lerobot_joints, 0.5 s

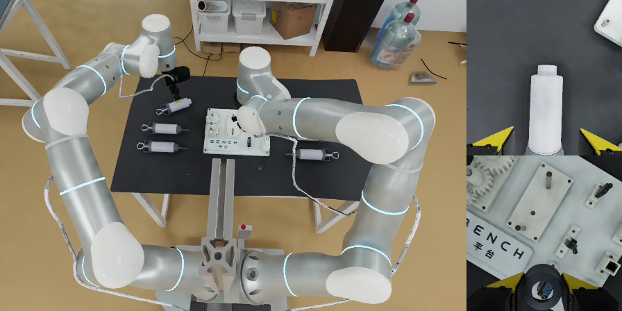R joints 55 -55 -27 105 -17 38 19, 571 -33 118, 0 1 -100, 50 -87 -1, 32. L joints -4 -51 10 61 40 17 50, 748 301 91, -1 0 -100, -88 -47 0, 58. Camera -95 20 1034, 49 0 -87, 4 -100 3
{"right_j1.pos": 55.2, "right_j2.pos": -55.2, "right_j3.pos": -27.2, "right_j4.pos": 105.5, "right_j5.pos": -16.5, "right_j6.pos": 38.3, "right_j7.pos": 18.6, "right_grip.pos": 37, "left_j1.pos": -3.6, "left_j2.pos": -51.3, "left_j3.pos": 10.2, "left_j4.pos": 61.0, "left_j5.pos": 40.1, "left_j6.pos": 16.8, "left_j7.pos": 49.7, "left_grip.pos": 68}

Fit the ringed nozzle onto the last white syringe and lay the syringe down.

{"right_j1.pos": 61.5, "right_j2.pos": -46.0, "right_j3.pos": -30.3, "right_j4.pos": 122.1, "right_j5.pos": -19.0, "right_j6.pos": 43.7, "right_j7.pos": 22.2, "right_grip.pos": 24, "left_j1.pos": -3.6, "left_j2.pos": -51.3, "left_j3.pos": 10.2, "left_j4.pos": 61.0, "left_j5.pos": 40.1, "left_j6.pos": 16.8, "left_j7.pos": 49.7, "left_grip.pos": 69}
